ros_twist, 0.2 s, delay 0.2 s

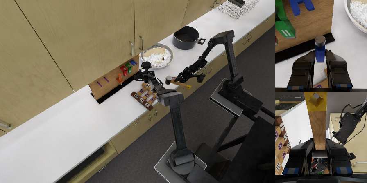R 313 -135 202, 13 99 -2, -1 2 100, 22. L 572 -56 144, 72 -35 -60, -48 -88 -6, 18. Camera 85 525 1132, 35 -39 -86, -75 -67 0

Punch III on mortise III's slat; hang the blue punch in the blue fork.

right_twist: {linear: {x: 0.000, y: 0.000, z: 0.000}, angular: {x: 0.00, y: -0.01, z: -0.01}}
right_gripper: {position: 0.007}
left_twist: {linear: {x: -0.003, y: 0.009, z: 0.041}, angular: {x: -0.10, y: -0.18, z: 0.57}}
left_gripper: {position: 0.004}
